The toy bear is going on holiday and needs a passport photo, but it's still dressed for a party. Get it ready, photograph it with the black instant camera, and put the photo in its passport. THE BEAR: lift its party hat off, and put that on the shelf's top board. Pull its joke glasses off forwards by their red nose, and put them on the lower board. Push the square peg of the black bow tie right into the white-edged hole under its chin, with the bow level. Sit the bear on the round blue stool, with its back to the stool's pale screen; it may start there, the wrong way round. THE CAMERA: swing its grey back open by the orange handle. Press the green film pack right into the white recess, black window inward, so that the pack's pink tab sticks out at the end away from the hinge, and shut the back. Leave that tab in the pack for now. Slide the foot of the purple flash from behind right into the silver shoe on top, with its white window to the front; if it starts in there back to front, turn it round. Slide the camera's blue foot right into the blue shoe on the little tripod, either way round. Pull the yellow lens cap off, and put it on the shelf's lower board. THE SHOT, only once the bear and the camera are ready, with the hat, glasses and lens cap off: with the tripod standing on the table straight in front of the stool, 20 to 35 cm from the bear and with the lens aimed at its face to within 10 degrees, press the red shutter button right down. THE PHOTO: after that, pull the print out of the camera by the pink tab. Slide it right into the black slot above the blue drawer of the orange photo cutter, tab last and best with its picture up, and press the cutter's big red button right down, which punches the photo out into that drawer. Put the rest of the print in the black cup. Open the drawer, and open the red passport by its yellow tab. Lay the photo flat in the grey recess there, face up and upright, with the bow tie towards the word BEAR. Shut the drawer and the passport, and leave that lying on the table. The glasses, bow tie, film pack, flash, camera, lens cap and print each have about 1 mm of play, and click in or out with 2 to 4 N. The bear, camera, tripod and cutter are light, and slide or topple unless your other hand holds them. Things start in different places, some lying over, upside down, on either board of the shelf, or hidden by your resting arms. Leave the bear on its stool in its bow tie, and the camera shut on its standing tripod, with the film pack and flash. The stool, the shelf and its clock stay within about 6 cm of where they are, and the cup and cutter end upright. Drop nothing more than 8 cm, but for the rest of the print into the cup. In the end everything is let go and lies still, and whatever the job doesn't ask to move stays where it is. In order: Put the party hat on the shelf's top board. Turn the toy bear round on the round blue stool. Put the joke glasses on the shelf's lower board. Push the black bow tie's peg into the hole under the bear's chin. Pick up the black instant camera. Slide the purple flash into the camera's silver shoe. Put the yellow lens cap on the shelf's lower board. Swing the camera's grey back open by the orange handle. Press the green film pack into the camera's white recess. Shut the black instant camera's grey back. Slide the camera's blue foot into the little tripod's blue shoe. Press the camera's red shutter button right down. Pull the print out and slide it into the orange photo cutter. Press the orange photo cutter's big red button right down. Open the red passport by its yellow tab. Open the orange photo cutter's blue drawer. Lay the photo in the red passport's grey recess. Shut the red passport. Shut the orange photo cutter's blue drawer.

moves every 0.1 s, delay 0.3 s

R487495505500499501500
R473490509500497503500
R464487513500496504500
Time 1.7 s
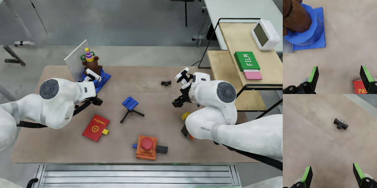C557 R549691368481584550577481562087e598583247 L440697372517587546584511447087e394583251

R467488513500496503500
R470487512501497503500
R468487511500497503500
R467488511500497503500
R468488512500496503500
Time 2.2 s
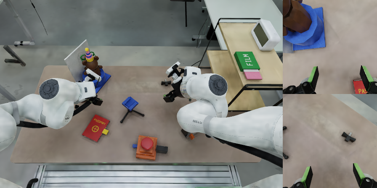C557 R535685374474583550574484566087e596583252 L440697372517587546584511447087e394583251

R467488512501496503500
R468488512500497503500
R468488513500497503500
R468487512500497504500
R467487511500496504500
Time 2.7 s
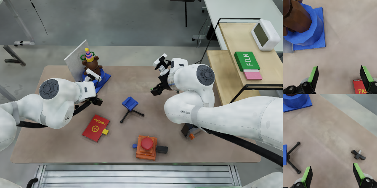C557 R518678380466580549570487570087e592584259 L440697372517587546584511447087e394583251

R468488511500496503500
R467487512500496503500
R467487512501497503500
R467487512500497503500
R468488512500497503500
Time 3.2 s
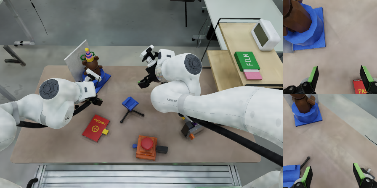C557 R501672386459578547566490574087e586585267 L440697372517587546584511447087e394583251

R468487512500496504500
R467487512501496504500
R467488511500496503500
R467487512500497503500
R468487513500497503500
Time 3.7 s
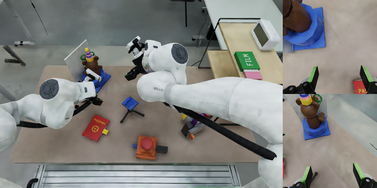C557 R485665392451575545562493578087e580589274 L440697372517587546584511447087e394583251

R467487512501497503500
R467488512500496503500
R467487512500496503500
R468486513500496503500
R467486512501496504500
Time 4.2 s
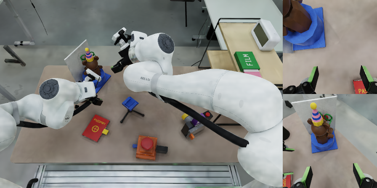C557 R468659398445572543558496582087e573594283 L440697372517587546584511447087e394583251

R466487512501497504500
R469488511500497503500
R480492508
R485492506500498501500
R486493505
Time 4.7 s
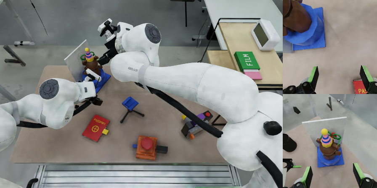C557 R452653404438568540553498585087e567601291 L440697372517587546584511447087e394583251

R484493505500498502500
R487495506
R491496505
R492496503501499501500
R493496502
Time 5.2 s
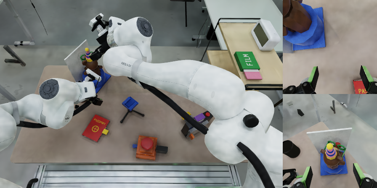C557 R445650407436566538551499586087e562607295 L440697372517587546584511447087e394583251

R493497503
R493497503500499500500
R493497503
R496498503
R498498501
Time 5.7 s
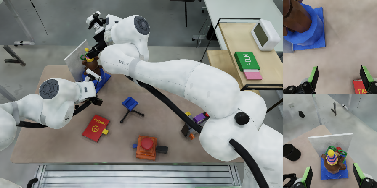C557 R441649408434565538549499587087e560610297 L440697372517587546584511447087e394583251

hold
hold
hold
R494504503500500500460
R489508505500500501460
R489507506500500501460
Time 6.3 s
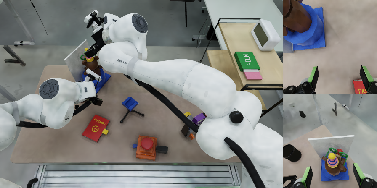C557 R440648409434565537549499587087e559612298 L440697372517587546584511447087e394583251

R492506506500501500470
R494503504500500500479
R493505503500500500488
R495504503
R496502503
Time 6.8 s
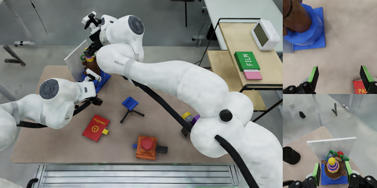C557 R436651411434565537549500587046e556616300 L440697372517587546584511447087e394583251

R496502503
R495505504
R494505504
R496503502
R498501501
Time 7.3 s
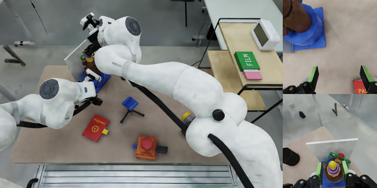C557 R434654412434565537549500587044e554619302 L440697372517587546584511447087e394583251

hold
hold
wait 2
R500500500500500500460
R500500500500500500460
R500500500500500500460
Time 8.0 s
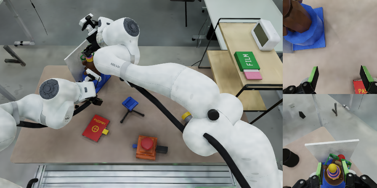C557 R433655413434565537549500587044e553622303 L440697372517587546584511447087e394583251

R500500500500500500469
R500500500500500500478
R500500500500500500482
R500500500500500500482
R500500500500500500482
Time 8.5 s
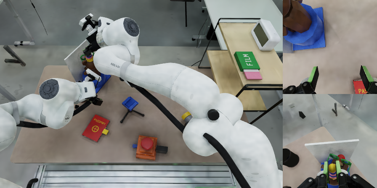C557 R433655413434565537549500587018e553622303 L440697372517587546584511447087e394583251

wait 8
R500493500
R500486500
R500478500
R501476500
R515475502500505499490
R529476504500510499490
R538483503500512500490
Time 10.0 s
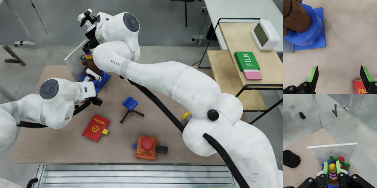C557 R433647413434565538549500587018e554619301 L440697372517587546584511447087e394583251

R536491501500512500490
R535499503501512500490
R523499501501508500490
R524496500500507500490
R530495503500510500490
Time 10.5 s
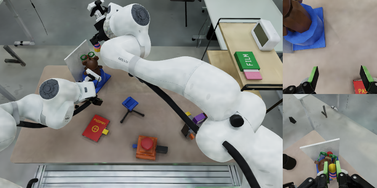C557 R450639415443565550566500575018e560608295 L440697372517587546584511447087e394583251

R538494504501513499490
R524497499501508499490
R522497499500507500490
R529496504500510501490
R540494505501512500490
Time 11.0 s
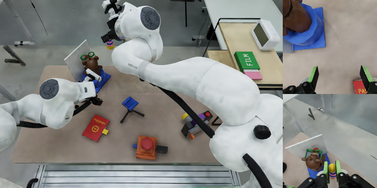C557 R464636416452565559577499564018e566600287 L440697372517587546584511447087e394583251

R524495499500508499490
R522497499500508500490
R528496503500510500490
R538494503501512500490
R524495499500507500490
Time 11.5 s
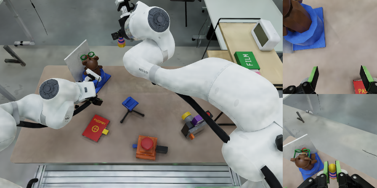C557 R477634418462565566587500550018e570595282 L440697372517587546584511447087e394583251

R522498499500507499490
R528497503500510500490
R539494504500513500490
R525495499500507500490
R522496499500507499490
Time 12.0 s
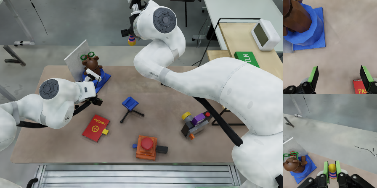C557 R493631420475565572594499533018e574592278 L440697372517587546584511447087e394583251

R527497502500510500490
R538494503500512499490
R524495499500507500490
R521497499500507500490
R527498502500510500490
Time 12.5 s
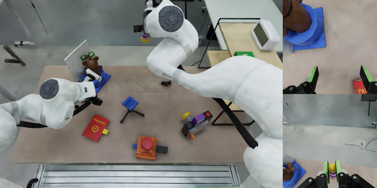C557 R509628421489565575599499515018e579589275 L440697372517587546584511447087e394583251

R538494503500512499490
R524494500500507500490
R521497499500507500490
R527498502500510500490
R537494503500512499490
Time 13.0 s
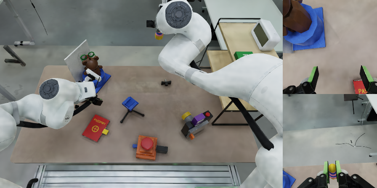C557 R523625422501565576600499499018e584587273 L440697372517587546584511447087e394583251

R523494500500507500490
R521496500500507500490
R527497502500509500490
R537494503500512499490
R522495501500507500490
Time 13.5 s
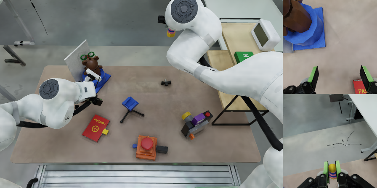C557 R536623423514565575599499483018e586586271 L440697372517587546584511447087e394583251

R520497501500507500490
R527496502500509500490
R538493503500512499490
R521495501500507500490
R520497501500507500490
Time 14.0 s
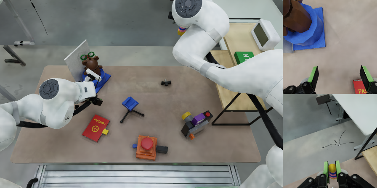C557 R553620425528564571594499465018e588586271 L440697372517587546584511447087e394583251

R527497502500509500490
R537494504499512499490
R521496503499507500490
R519497502500507500490
R526497503500509500490
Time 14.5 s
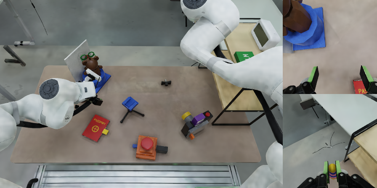C557 R569617425540564565586499449018e589586272 L440697372517587546584511447087e394583251

R537494504500512500490
R521496503499507500490
R519498502499507500490
R527496502499509500490
R536494504499512500490
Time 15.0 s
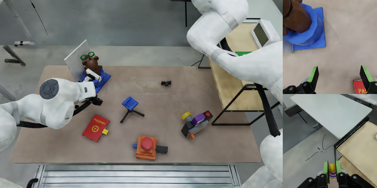C557 R583614427550564558576499435018e587588275 L440697372517587546584511447087e394583251

R520497504499507501490
R519498503500507500490
R527497503500509500490
R537494504499511500490
R520496504499507501490
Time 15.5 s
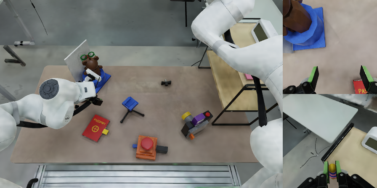C557 R595612428559564549565499424018e585590280 L440697372517587546584511447087e394583251

R514501503499506500490
R516503501499506500490
R521503503499506500490
R509507503
R499512500
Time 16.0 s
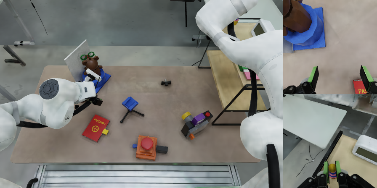C557 R610610428567564539551498414018e584592285 L440697372517587546584511447087e394583251

R497514500
R500508500
R500505500
R499506500
R499510500
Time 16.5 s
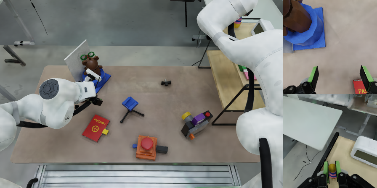C557 R612614429568564537549498413018e583593287 L440697372517587546584511447087e394583251

R499510500
R499508499
R499504499
R499502500
hold
